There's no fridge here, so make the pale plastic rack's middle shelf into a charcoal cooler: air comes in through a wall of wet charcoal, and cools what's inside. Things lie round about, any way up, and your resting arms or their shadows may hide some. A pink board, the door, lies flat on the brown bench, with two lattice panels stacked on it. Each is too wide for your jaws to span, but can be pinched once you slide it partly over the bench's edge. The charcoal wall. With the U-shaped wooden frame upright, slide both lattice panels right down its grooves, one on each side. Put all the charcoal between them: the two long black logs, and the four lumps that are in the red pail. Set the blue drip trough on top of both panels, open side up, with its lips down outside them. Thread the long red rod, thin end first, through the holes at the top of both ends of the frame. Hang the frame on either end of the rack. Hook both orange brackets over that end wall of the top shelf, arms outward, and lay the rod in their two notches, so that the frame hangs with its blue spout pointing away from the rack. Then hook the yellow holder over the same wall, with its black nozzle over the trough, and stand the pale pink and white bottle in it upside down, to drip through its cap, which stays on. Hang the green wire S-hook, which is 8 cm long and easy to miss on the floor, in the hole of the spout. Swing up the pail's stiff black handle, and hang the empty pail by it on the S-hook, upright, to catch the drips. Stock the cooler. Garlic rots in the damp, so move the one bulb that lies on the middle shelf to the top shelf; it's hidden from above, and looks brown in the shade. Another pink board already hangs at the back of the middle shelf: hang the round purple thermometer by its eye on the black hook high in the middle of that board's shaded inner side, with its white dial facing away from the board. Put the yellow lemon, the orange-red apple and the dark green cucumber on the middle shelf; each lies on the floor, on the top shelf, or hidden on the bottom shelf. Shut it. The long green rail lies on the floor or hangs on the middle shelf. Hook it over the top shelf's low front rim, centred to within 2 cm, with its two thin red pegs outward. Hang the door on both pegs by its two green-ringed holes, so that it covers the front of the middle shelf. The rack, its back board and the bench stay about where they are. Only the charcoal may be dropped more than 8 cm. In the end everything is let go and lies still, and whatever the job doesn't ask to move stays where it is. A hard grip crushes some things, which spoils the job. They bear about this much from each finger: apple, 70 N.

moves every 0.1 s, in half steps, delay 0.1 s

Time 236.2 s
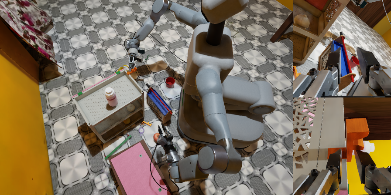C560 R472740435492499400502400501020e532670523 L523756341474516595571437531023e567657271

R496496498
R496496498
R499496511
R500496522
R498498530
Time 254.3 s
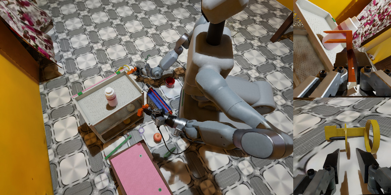C560 R459827508413537533539510592026e584736509 L494717352412510546521420557008e595639277

L484520575524516492492e405544467
L485526591529516488492e381560469
L490530607532518485492e371574477
L496530622536518482492e367590488
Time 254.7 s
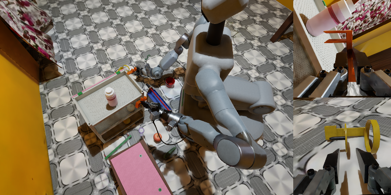C560 R459827508413537533539510592026e584736509 L491722371418506557519409536008e574650273

L502530624535516480492e368600502
L509524624535514480492e381602518
L514520613532512481492e399600527
L517518599526510484492e418588532
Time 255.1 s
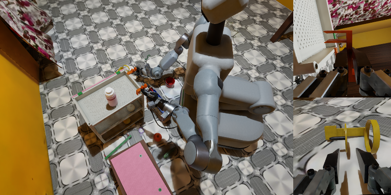C560 R459827508413537533539510592026e584736509 L492726396425502566506401510008e551669274

L515512575520508488492e443568529
L509508543512504490492e469540518
L503504515e489514508
hold
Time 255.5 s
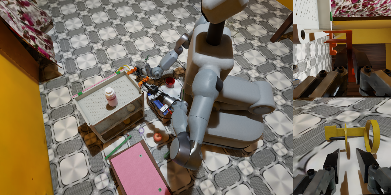C560 R459827508413537533539510592026e584736509 L494728407427501568500400500008e542680278

hold
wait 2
L497504501
L497508501499502502492
L497510501
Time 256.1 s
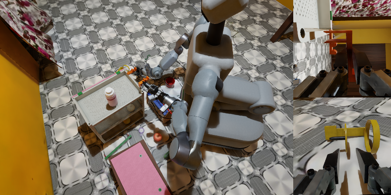C560 R459827508413537533539510592026e584736509 L494729407427500569500400500008e541680279

L499510502499504502492
L500506500
L497508496
L496508498
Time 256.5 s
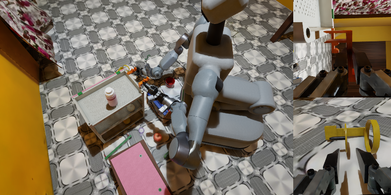C560 R459827508413537533539510592026e584736509 L494730407429500570501400501008e541681279

L498512499e510510498
L500512500e513512497
L499510497
L501508498
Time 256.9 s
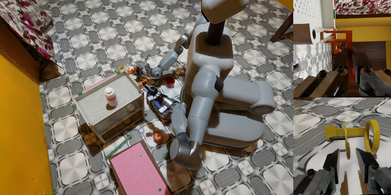C560 R459827508413537533539510592026e584736509 L494732407429500570501400501008e542682279

L500508500
L500510500
L500510500
L498508499
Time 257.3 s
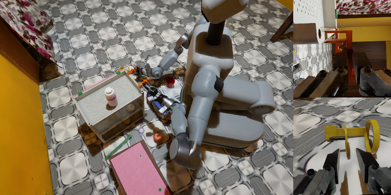C560 R459827508413537533539510592026e584736509 L494733407429500570501400501008e542683279

L498510499
L500512500e510508498
L501510498e513508497
L501512498
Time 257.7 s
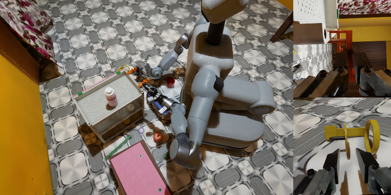C560 R459827508413537533539510592026e584736509 L494735407429500570501400501008e542685279

L500508500
L500508500
L500508500
L500512500
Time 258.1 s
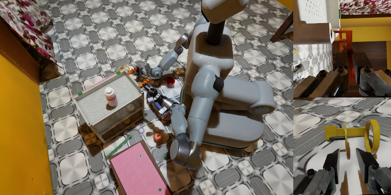C560 R459827508413537533539510592026e584736509 L494736407429500570501400501008e543686279

L500512500
L501508498e511506497
L501508498e513506497
L501510498
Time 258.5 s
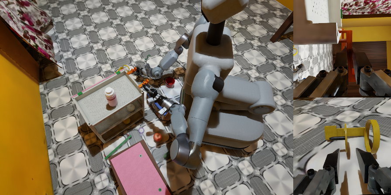C560 R459827508413537533539510592026e584736509 L494738407429500570501400501008e543687280

L500512500
L500510500
L500508500
L500504500
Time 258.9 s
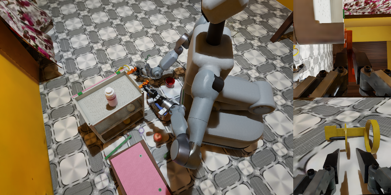C560 R459827508413537533539510592026e584736509 L494740407429500570501400501008e544688280

hold
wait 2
L500502500500500500514
L500502500500500500514
L501500498500500500512
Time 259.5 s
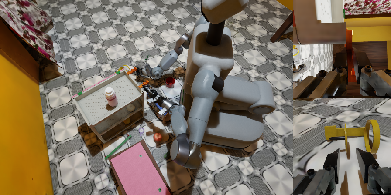C560 R459827508413537533539510592026e584736509 L494740407429500570501400501017e544689280

hold
hold
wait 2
L507502490
L515502483
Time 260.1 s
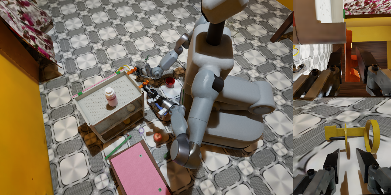C560 R459827508413537533539510592026e584736509 L495740406429500570501400501020e544687279

L522504480
L525502481
L518502487
L523484482
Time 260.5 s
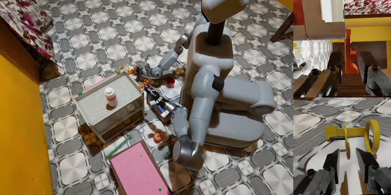C560 R459827508413537533539510592026e584736509 L498740403428500570501400501020e547684277

L530464473
L523434482
L509410496
L503392504503500499512
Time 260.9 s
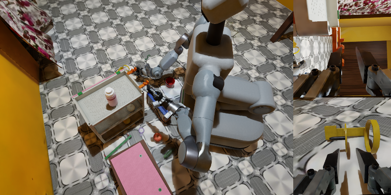C560 R459827508413537533539510592026e584736509 L502729399429501570500400502020e551673274

L500388504502500501512
L500430504502502501508
L500470504
L499496502
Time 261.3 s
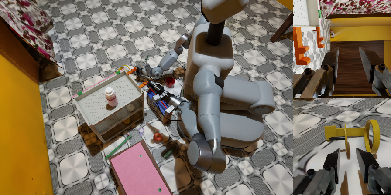C560 R459827508413537533539510592026e584736509 L502715399429501570500400501031e557662272

hold
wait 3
L502502505e497506501
L511514517496508503500e493514501
L527532534491518504500e489520503
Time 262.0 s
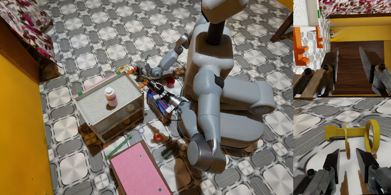C560 R459827508413537533539510592026e584736509 L503715401431500572501400502031e556664272

L539552542485526508500e482526504
L553568550479534510500e474530507
L564590551473540513500e465530511
L571608545466544518500e454528515
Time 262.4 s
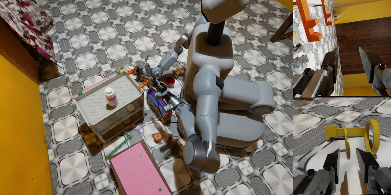C560 R459827508413537533539510592026e584736509 L515728412450507586511402515031e551668274

L572626530460546522500e448522518
L567638510453546526500e445514519
L555648485449546530500e443504523
L537648463450544533500e443496523
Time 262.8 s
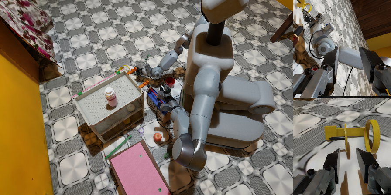C560 R459827508413537533539510592026e584736509 L530755415479530593539415537031e541672278

L514640442451540534500e448488523
L495624430454534533500e453482521
L481600427462526530500e461480518
L479572440470520523500e472482515
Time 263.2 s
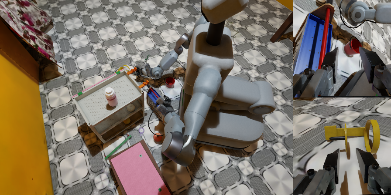C560 R459827508413537533539510592026e584736509 L531780403491555583567442546031e532669281

L485544459481512515500e485488508
L493516483493504505500e494496504
L499508493
L499504497
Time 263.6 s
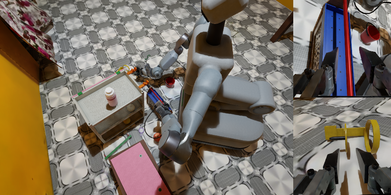C560 R459827508413537533539510592026e584736509 L529785398491561579573450547031e529668283

L501504498
L501504498
L502504496
L502504496
L502504496
L502504496
L502504496
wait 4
L499508511
L499514520
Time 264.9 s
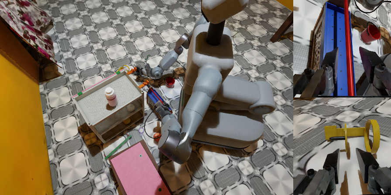C560 R459827508413537533539510592026e584736509 L529787398491561578572450547031e527669284

L496514525
L496516525
L497512519502498501500
L497512519
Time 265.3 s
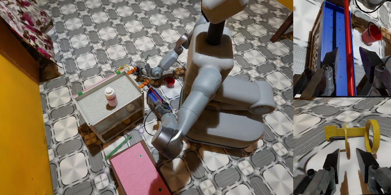C560 R459827508413537533539510592026e584736509 L529789403491561579573450547031e521672289

L498516521
L495516527
L495514522
L495514522
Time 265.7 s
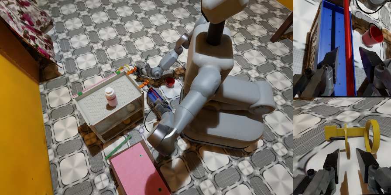C560 R459827508413537533539510592026e584736509 L528793407491561579572450547031e516677294

L495516522
L496510516
L496504507
L496500503
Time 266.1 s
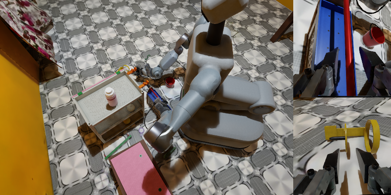C560 R459827508413537533539510592026e584736509 L528795409491561579572450547031e514679296

L496498503500500500468
L496498503500500500468
L496498503500500500479
L496496503500500500490
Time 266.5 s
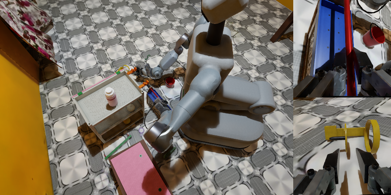C560 R459827508413537533539510592026e584736509 L528795409491561579572450547010e514679296

L496496503500500500490
L496496503500500500490
L496488503
L496478503
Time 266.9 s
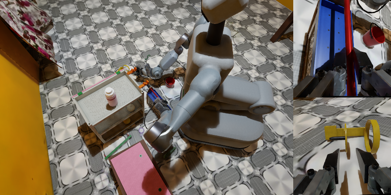C560 R459827508413537533539510592026e584736509 L528795409492562578572450547010e514678295

L496464503
L500448509
L499432515506500501490
L498426517506500501490
